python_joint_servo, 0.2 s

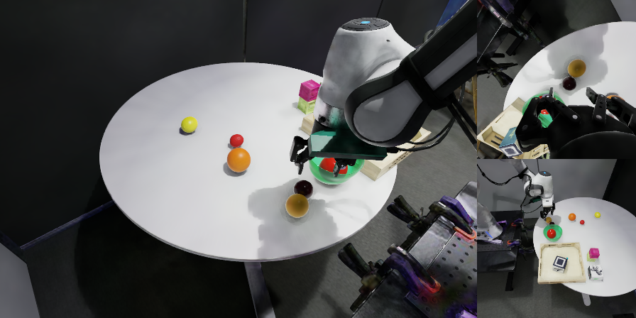R joints 5 9 5 -147 -2 156 56, 443 80 114, 0 0 -100, 68 73 0, 82. Camera 215 512 603, 55 -45 -70, -62 -78 1
arm.servo_j([0.094, 0.159, 0.084, -2.569, -0.036, 2.722, 0.985])
arm.gripper.move(0.082)

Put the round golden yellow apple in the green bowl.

arm.servo_j([0.130, 0.211, 0.098, -2.547, -0.043, 2.751, 1.041])
